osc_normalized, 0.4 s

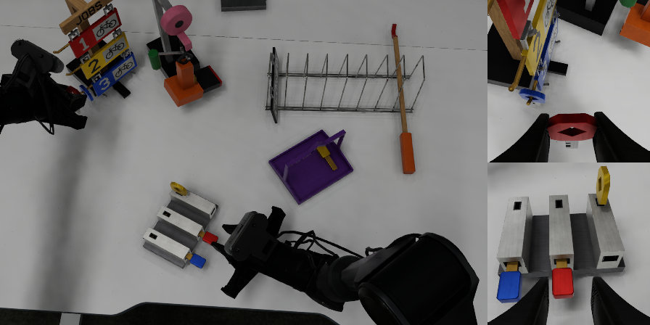R 245 -3 65, 38 74 -55, 89 -46 -1, 30. L 456 277 152, 57 -33 -75, -47 -88 3, 30. Camera 4 -54 954, 40 3 -92, 7 -100 0

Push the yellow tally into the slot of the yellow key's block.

[0.152, -0.100, 0.152, -0.098, 0.219, -0.370, 0.40, 0.087, 0.233, 0.245, -0.088, -0.228, -0.157, 1.00]
